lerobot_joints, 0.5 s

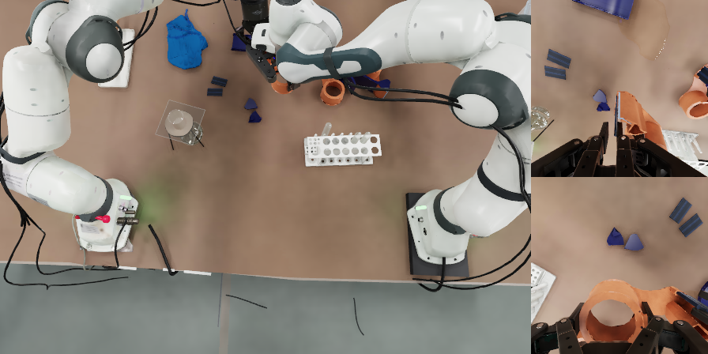R joints 40 24 14 -106 -6 130 -70, 390 -24 151, -1 0 -100, 81 59 -1, 78. L joints -22 43 -24 -75 -5 99 -55, 460 50 188, -43 -10 -90, 25 -97 -2, 15. Camera -185 8 1154, 25 1 -97, 3 -100 -1
{"right_j1.pos": 39.9, "right_j2.pos": 24.2, "right_j3.pos": 13.9, "right_j4.pos": -106.1, "right_j5.pos": -6.5, "right_j6.pos": 129.6, "right_j7.pos": -70.0, "right_grip.pos": 88, "left_j1.pos": -21.7, "left_j2.pos": 42.6, "left_j3.pos": -24.3, "left_j4.pos": -75.2, "left_j5.pos": -4.7, "left_j6.pos": 98.8, "left_j7.pos": -54.6, "left_grip.pos": 17}

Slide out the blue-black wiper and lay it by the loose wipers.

{"right_j1.pos": 40.0, "right_j2.pos": 24.2, "right_j3.pos": 13.9, "right_j4.pos": -105.8, "right_j5.pos": -6.5, "right_j6.pos": 129.6, "right_j7.pos": -70.1, "right_grip.pos": 44, "left_j1.pos": -22.2, "left_j2.pos": 43.1, "left_j3.pos": -23.9, "left_j4.pos": -74.4, "left_j5.pos": -4.5, "left_j6.pos": 98.6, "left_j7.pos": -54.1, "left_grip.pos": 0}
